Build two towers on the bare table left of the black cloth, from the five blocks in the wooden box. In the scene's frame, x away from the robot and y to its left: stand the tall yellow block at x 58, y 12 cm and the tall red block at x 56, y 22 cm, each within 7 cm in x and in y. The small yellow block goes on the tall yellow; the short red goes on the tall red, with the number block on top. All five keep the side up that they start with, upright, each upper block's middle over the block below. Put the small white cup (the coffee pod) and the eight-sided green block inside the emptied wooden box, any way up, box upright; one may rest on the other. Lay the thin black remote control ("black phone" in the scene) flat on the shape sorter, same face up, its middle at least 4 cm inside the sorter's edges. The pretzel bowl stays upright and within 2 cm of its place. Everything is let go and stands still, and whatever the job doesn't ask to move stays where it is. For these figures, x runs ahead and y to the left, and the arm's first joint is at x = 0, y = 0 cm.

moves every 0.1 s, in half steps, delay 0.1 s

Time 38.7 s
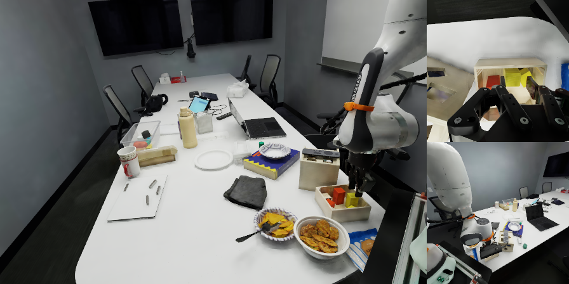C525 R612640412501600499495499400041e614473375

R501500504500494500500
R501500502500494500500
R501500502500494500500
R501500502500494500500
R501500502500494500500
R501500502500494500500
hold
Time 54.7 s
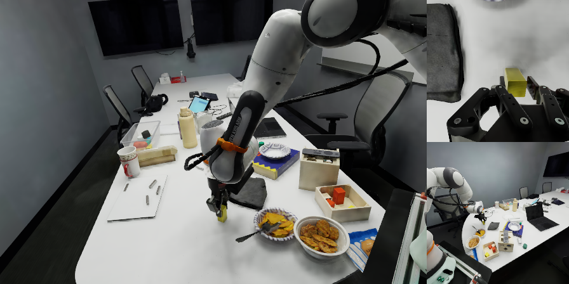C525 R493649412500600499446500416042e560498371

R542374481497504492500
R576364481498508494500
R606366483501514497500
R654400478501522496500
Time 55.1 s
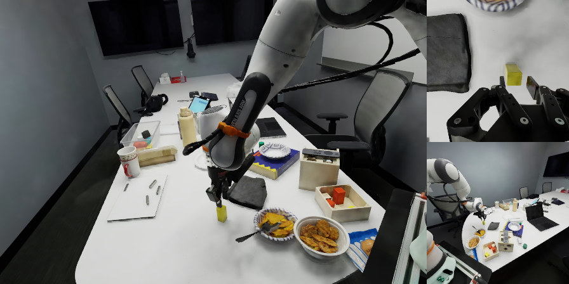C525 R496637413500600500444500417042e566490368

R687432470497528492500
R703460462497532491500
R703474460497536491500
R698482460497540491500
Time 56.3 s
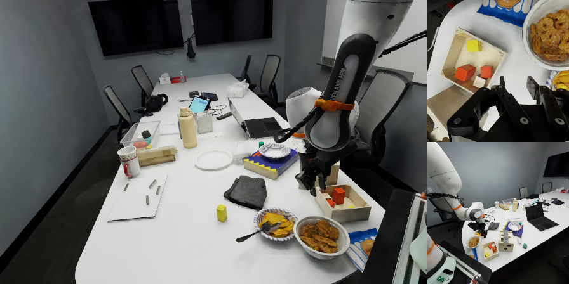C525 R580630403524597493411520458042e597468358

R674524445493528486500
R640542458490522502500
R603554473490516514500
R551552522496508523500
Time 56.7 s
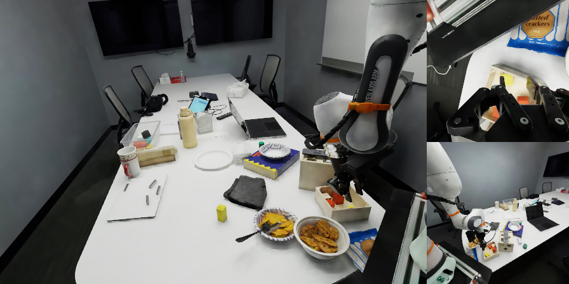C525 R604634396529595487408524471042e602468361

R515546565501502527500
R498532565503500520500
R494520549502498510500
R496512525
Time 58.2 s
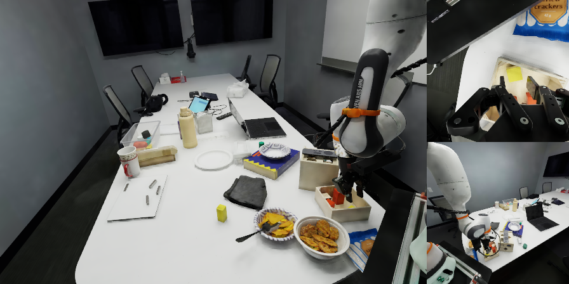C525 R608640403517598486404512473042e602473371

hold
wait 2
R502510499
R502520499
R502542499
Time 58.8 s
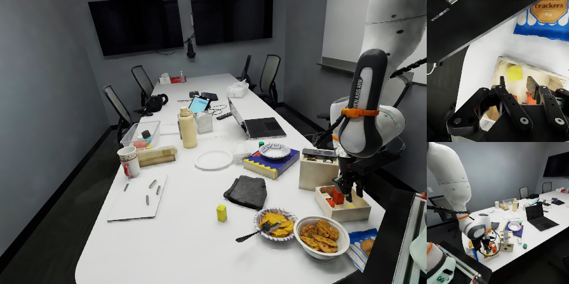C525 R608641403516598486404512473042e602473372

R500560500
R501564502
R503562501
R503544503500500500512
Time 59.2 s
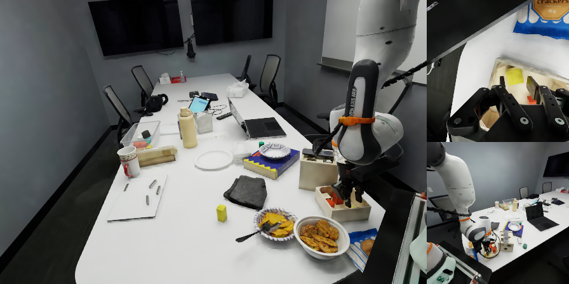C525 R607647403516598486404512473042e599478378

R501528504500500500512
R499512504500500500508
R499504504
hold
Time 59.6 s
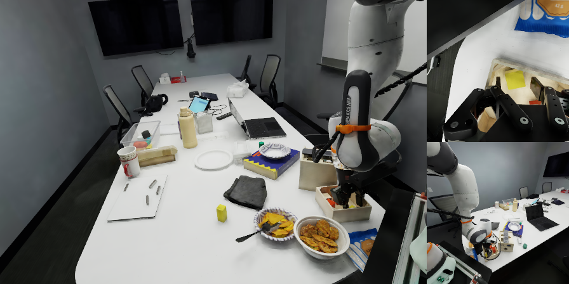C525 R608652403517598485405512473054e597482383

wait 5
R500506500
R500514500
R500520500
R500526500
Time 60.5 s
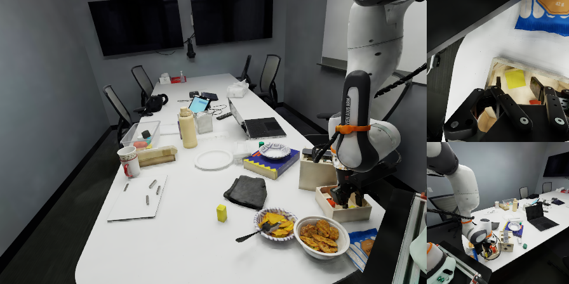C525 R608652403516598486405512473054e596483384

R500520500
R501514502
R501508502500500500460
R499504503502500499460
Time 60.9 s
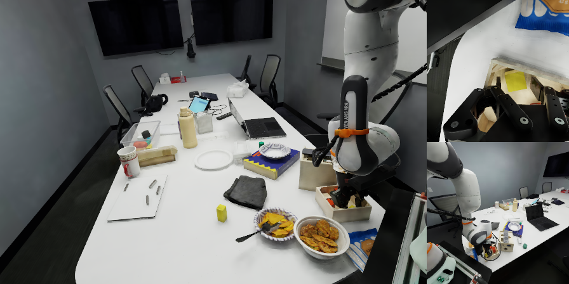C525 R608655403516598485405512473052e595485386

R499502503502500499460
R500502500500500500460
R500502500500500500469
R500502500500500500469
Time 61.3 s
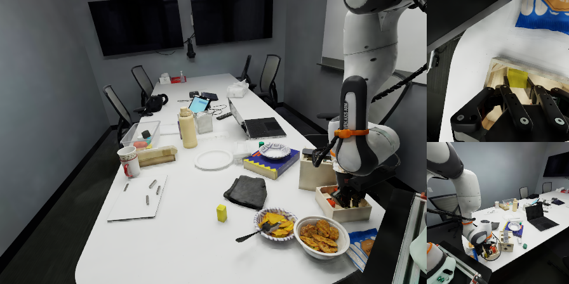C525 R608655403516598486405512473031e595485386

R500502500500500500469
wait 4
R502496493
R502490487497500499490
R502478489
R501466491
R502436493
R501404496
R502386493
R502378489
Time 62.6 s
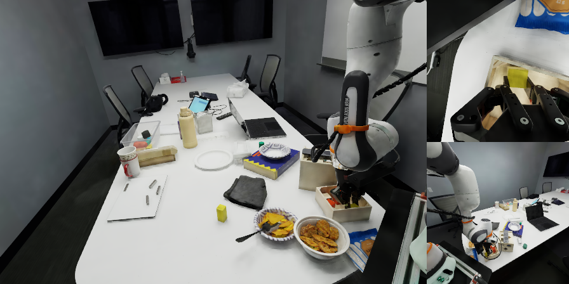C525 R608650405517597485405512473031e597481382

R500404483
R498434477
R500460477
R503476478
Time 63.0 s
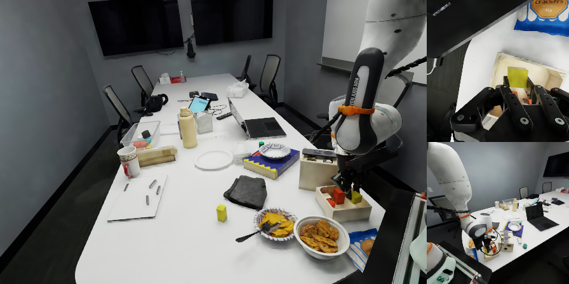C525 R607639406516598486404512474031e603472371

R504482482
R505484483
R505482485
R502484489
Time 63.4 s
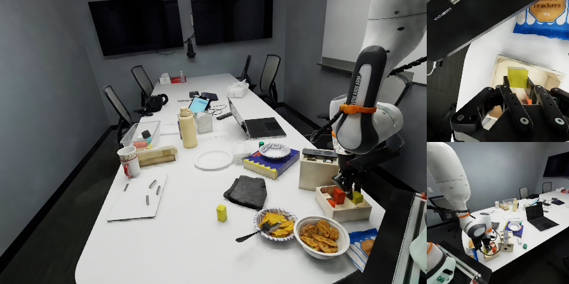C525 R607639404516598485404512474031e603472370

R503484490
R503486490
R503486490
R503488490
R503488490
R504488492
R502488493
R502488493
R502488493
R502488493
R502488493
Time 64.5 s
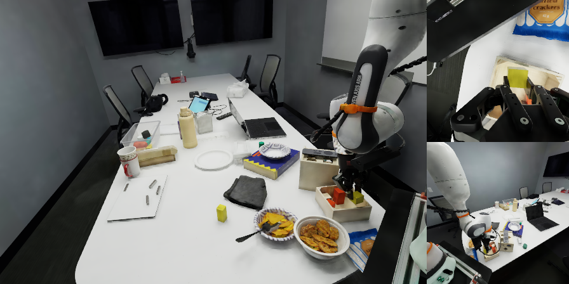C525 R607638404516598485404512473030e604471369

R502488493
R502490495
R501494496
R501496497
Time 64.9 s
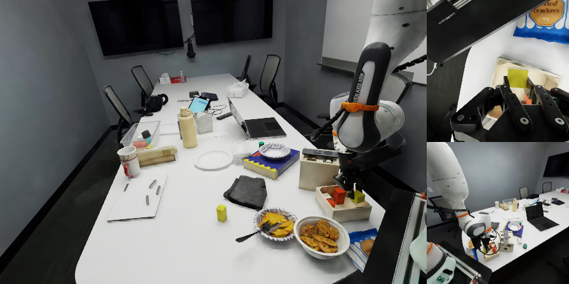C525 R608637403517597485405512472030e604470368

hold
hold
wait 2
R500484500
R500466500
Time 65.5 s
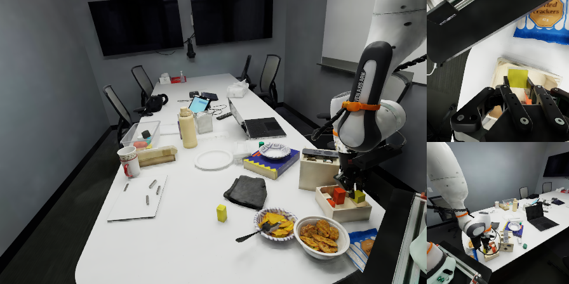C525 R608637403517597485405512472030e605470367

R494458500
R487454500
R454462502503500501490
R423472505503498501490
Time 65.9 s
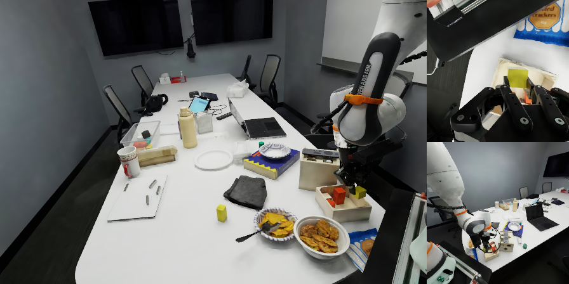C525 R607632403517597484405512471030e607467362

R375482507503490501490
R336492513501484502490
R313498517500476500490
R303504520499472498490
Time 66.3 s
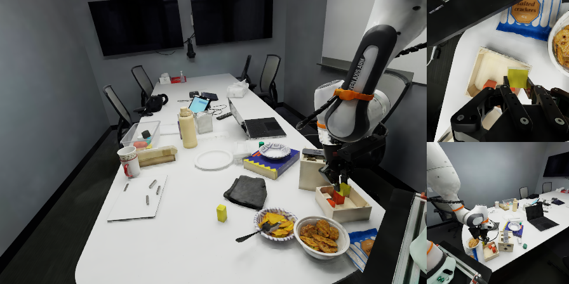C525 R591628404517598487408511464030e605466357

R302512523499470498490
R302522523497468499490
R302528523497464497490
R300532524495464498490
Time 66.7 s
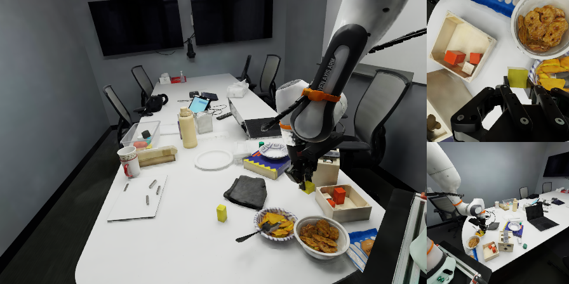C525 R563625407519598493416512447030e596468357

R298534522495462498490
R295536521495462498490
R295538521495462498490
R293540522495462498490
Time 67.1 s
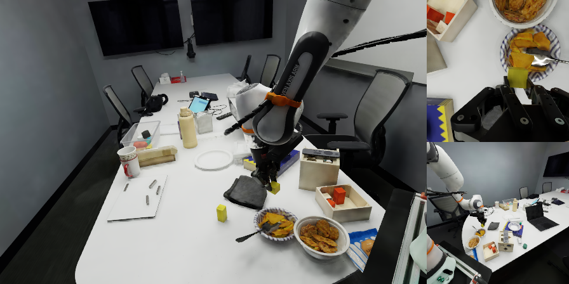C525 R535624409520598497428513432030e584474361

R296548523495466498490
R299556522495468498490
R324572519495476498490
R349588517495482498490
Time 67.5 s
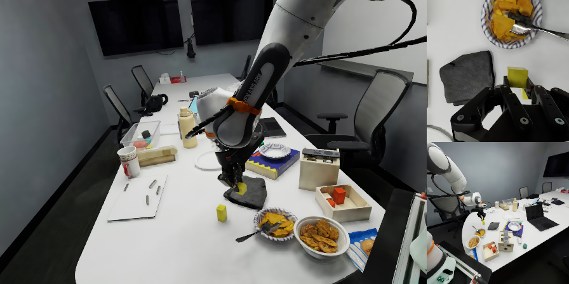C525 R508624412521598501441514421030e572483365

R398600512493490498490
R434606507493494498490
R463588503493498498490
R476564498
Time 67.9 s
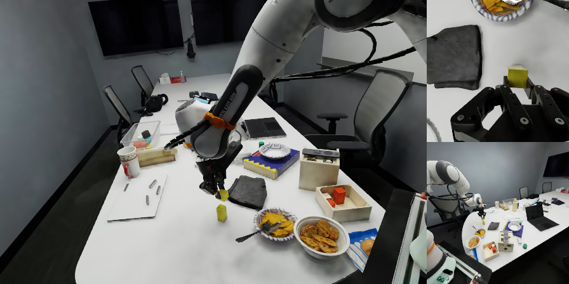C525 R494632414522598502445514418030e562493368

R479544495
R483532493
R487530492
R488532490
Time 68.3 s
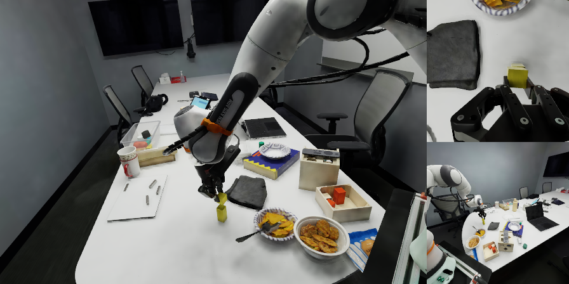C525 R493635415522598502445514418030e560497370

R490532489
R490530489
R491524493
R492516495
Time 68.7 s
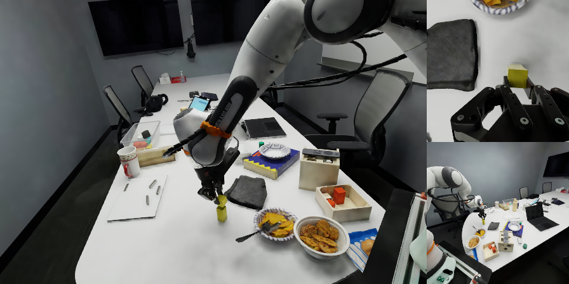C525 R492638414523597501446513417030e559498370

R492510496
R492508496
R494508496
R494510496
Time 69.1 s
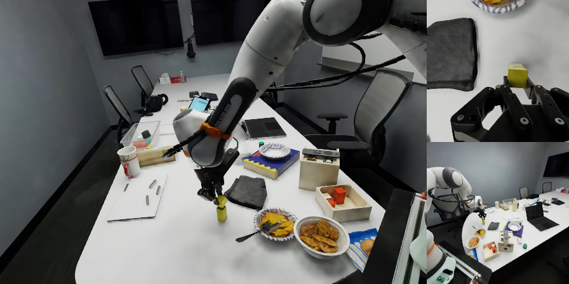C525 R492638415522597501446513417030e559499370

R496510495
R496510495
R496510495
R496510495
R496510495
R494508496
R494506496
R497504497
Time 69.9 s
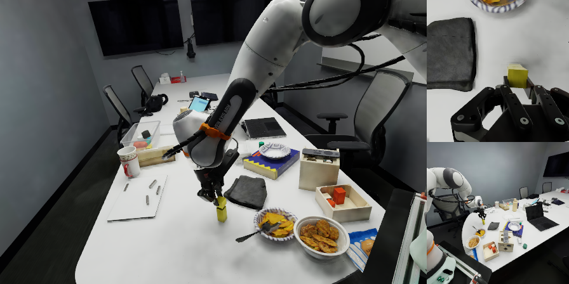C525 R492639414522597500446513417030e559499371

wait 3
R497506499
R497510499
R497510499
R497508499
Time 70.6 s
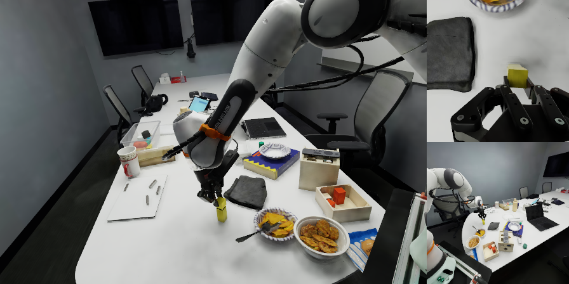C525 R492640414522597500446512417030e558500371

R496504501501500502514
R496502501501500502514
R496500501501500502514
R496502501501500502507
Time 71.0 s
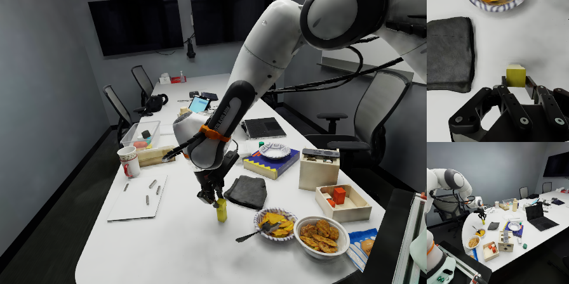C525 R492640414523597500446512417041e558500371

hold
hold
hold
hold
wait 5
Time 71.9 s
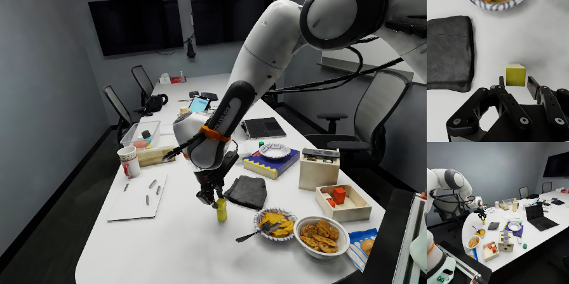C525 R491641414522598500446512417044e558500371

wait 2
R508490497
R513482495499500498500
R513468495
R515452495
R525428493
R541408489
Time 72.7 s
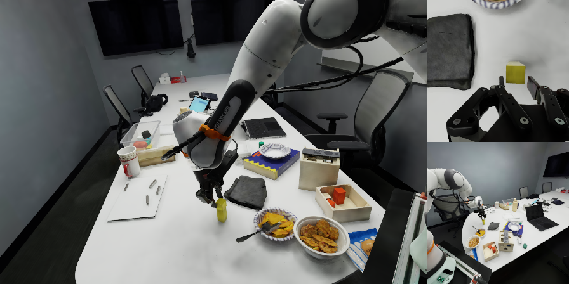C525 R490639415521598501446512417044e559499371

R583412489500508500500
R619424489499514503500
R666446489498524505500
R694462489499532509500
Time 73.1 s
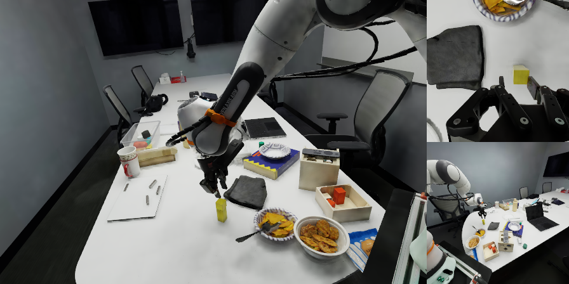C525 R498630416520598500443512419044e565491369

R710474487500540511500
R713480482502546510500
R709480477502550512500
R702478476505554513500
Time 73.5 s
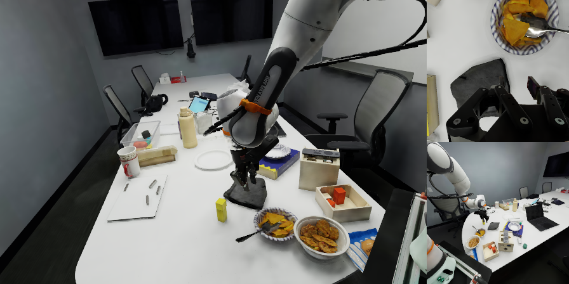C525 R525629418516599497429509430044e578480368

R697478475507556512500
R695478476507558512500
R691478475508558510500
R687478477509556507500
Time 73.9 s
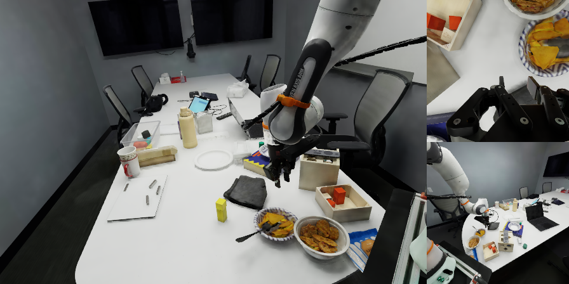C525 R554629419509599496413506452044e590473365

R681482477510552505500
R678486476512550504500
R677512461505542502500
R678536446498538501500
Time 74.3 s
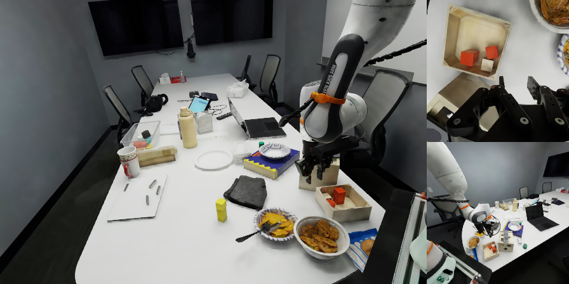C525 R582630418507600498403506476044e600470364

R639544477499526504500
R600546519505518509500
R551548535506510511500
R519552529502504510500
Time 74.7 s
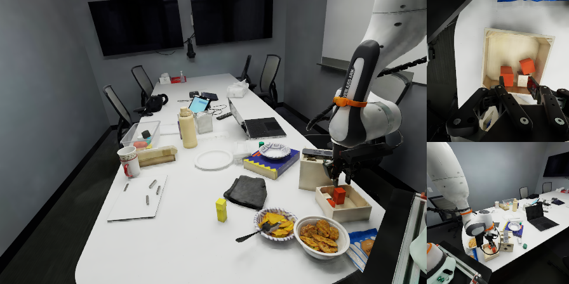C525 R603635417504600499401504490044e606471369

R500540517499500509500
R495526508
R495514504
R496504501
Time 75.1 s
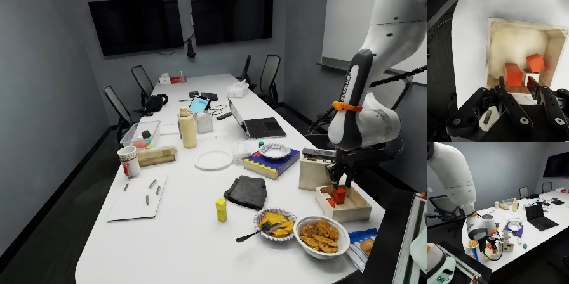C525 R605640419500600499400500490044e609475377

hold
hold
hold
hold
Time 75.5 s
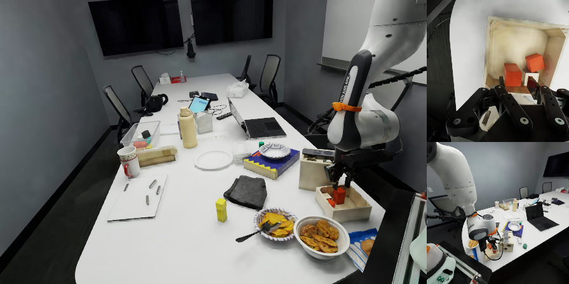C525 R604641420500600499401500490044e610475378

hold
hold
hold
R500508500
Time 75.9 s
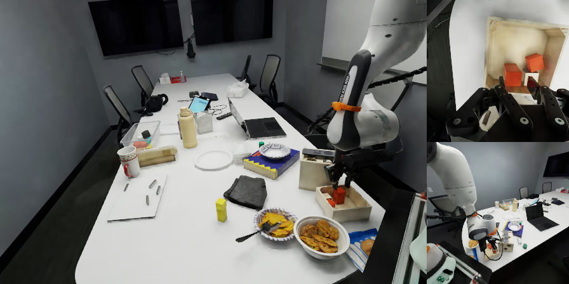C525 R604641420499600499400499490044e610475378

R499518498
R499536498
R501552497
R500556500
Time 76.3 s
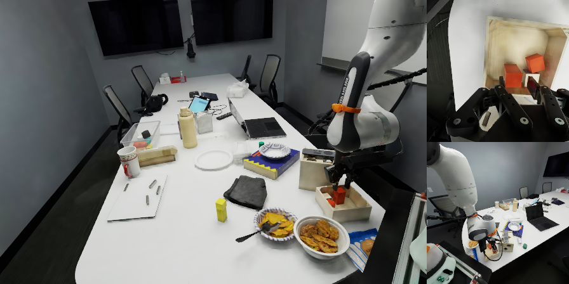C525 R604643419499600500400499490044e609477380

R501552502
R499538504
R499524504
R499512504499500498460
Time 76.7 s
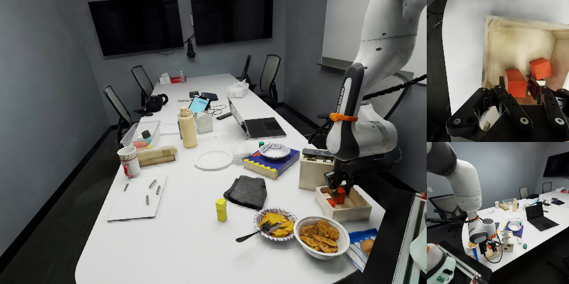C525 R604649419499600499400499490044e609482386

R499506504501500497460
R499502504502500499460
R499502503499500498470
R500502500499500498472
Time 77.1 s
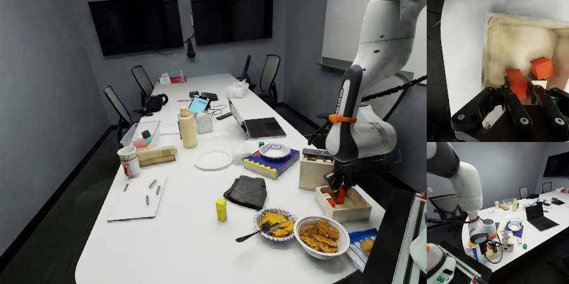C525 R604650419499600499400499491028e608483387

R500502500499500498472
R500502500499500498472
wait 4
R502496493
R503492486497500499490
